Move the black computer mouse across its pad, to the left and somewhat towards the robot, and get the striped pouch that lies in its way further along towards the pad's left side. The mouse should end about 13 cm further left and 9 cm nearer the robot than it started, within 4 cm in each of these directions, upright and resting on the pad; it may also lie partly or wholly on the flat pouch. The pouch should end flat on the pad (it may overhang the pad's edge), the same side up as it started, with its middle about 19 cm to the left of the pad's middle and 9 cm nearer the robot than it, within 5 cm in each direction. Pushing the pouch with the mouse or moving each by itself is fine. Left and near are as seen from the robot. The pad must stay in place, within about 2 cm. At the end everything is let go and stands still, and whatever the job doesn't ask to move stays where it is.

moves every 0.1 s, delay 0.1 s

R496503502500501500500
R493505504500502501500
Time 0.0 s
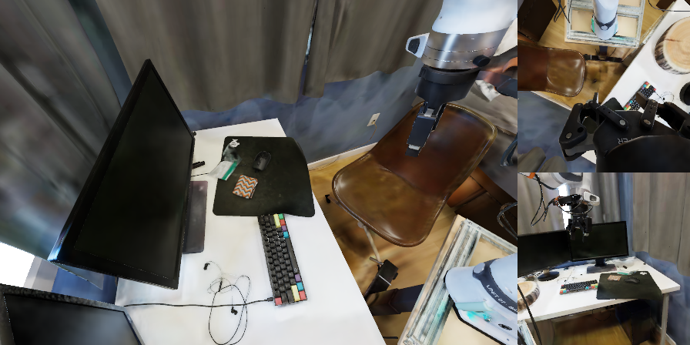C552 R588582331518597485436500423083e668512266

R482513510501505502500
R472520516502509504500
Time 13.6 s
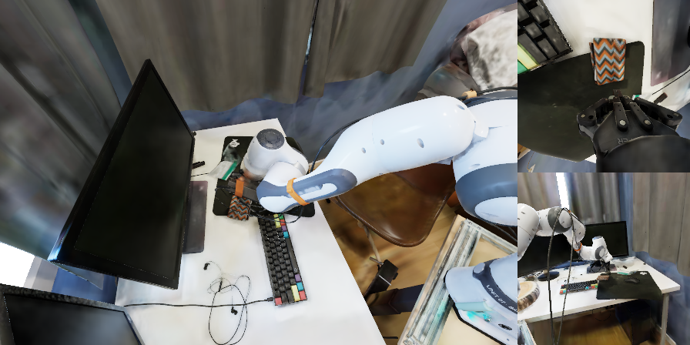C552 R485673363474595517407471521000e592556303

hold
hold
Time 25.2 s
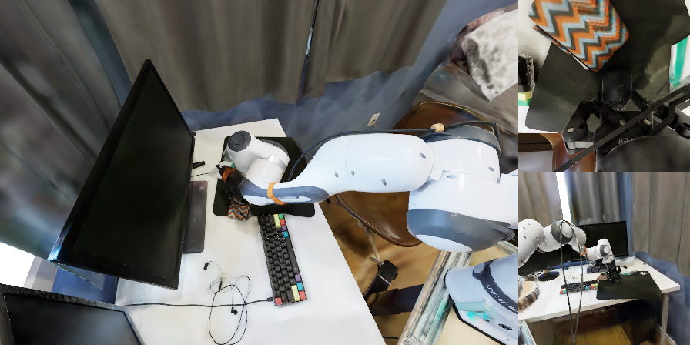C552 R498683376513596524442488581068e584573300

R502500498
R502500498
R502500498
R502500498
R502500498
R502500498
R502500498500499500515
R502500498500499500515
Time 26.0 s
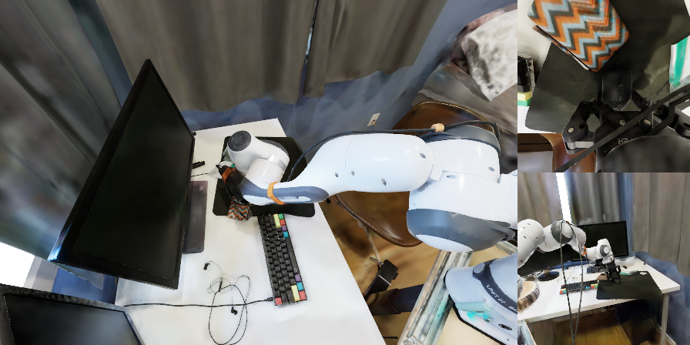C552 R498683376512596524442487581068e584573300

R502500498500499500515
R502499499500499499510
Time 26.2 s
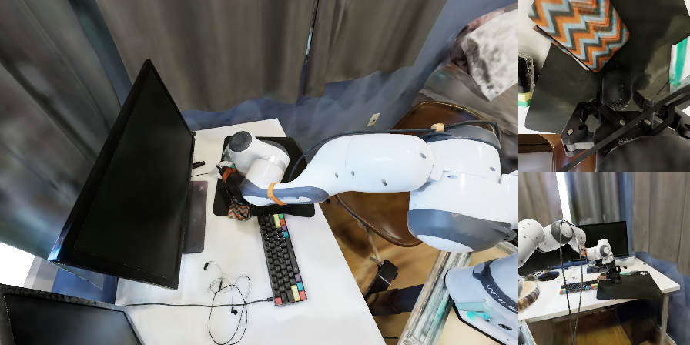C552 R499684375512596524442487581082e584573300

R502497500
R501495502
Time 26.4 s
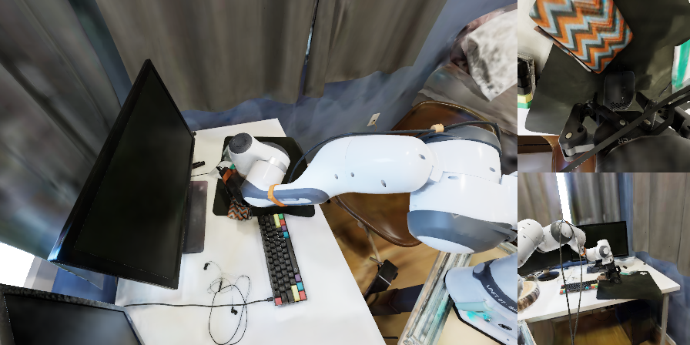C552 R499684375512596524442487580083e584573300

R502495502
R502495502
R502495502
R502495502
R501495502
R500488500
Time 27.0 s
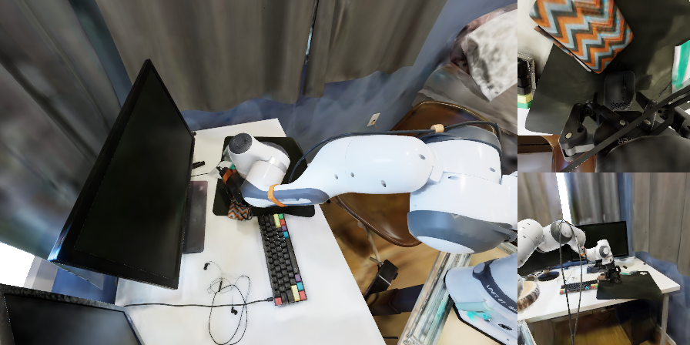C552 R499684375512596524442487580083e584573300

R499482497
R498466492
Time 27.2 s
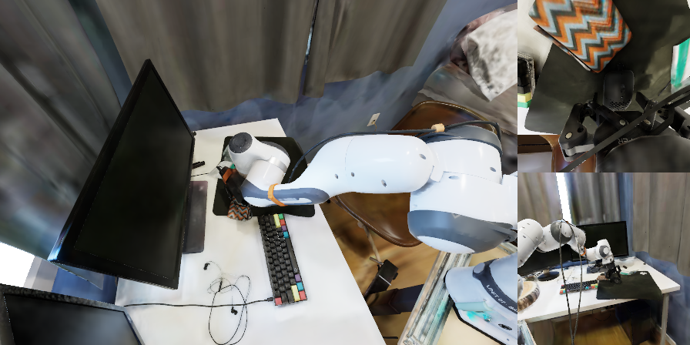C552 R498683375512596525442487580083e584572299

R498453488
R499443484
